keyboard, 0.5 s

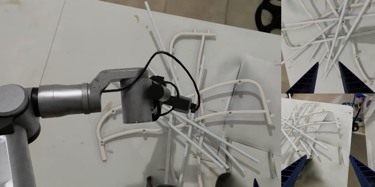R 380 1009 36, -4 56 83, 100 1 5, 103. L 54 997 272, 28 94 20, -25 27 -93, 49. Camera 1162, 0 96 28, 100 0 0

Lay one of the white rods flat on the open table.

L> d55 f36 s32 i1 e12 j10 x19
